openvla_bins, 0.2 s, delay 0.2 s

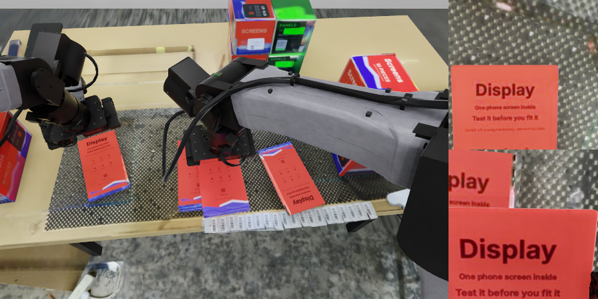R -12 9 563, -5 30 95, 99 -13 9, 82. L -290 -41 588, -12 20 97, 92 -35 18, 93. Camera 555, 2 -54 -84

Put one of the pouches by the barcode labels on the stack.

127 128 128 128 128 128 207 128 129 129 127 128 128 255
